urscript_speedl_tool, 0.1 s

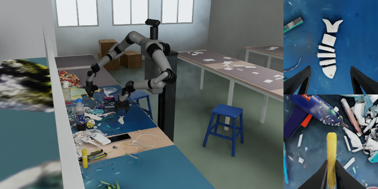R -428 750 2003, 5 100 -7, -77 -1 -64, 12. L -146 769 1713, -5 95 31, 99 0 15, 59. Base. Camera 842, 0 34 94, 100 0 0

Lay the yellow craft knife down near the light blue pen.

speedl(in_tool([-0.228, -0.063, 0.043, 0.00, -0.06, 0.33]), a=5) # right
rq_move(239) # right
speedl(in_tool([0.000, 0.000, 0.000, 0.00, 0.00, 0.00]), a=5) # left
rq_move(85) # left
set_base([0.000, 0.000, 0.00])
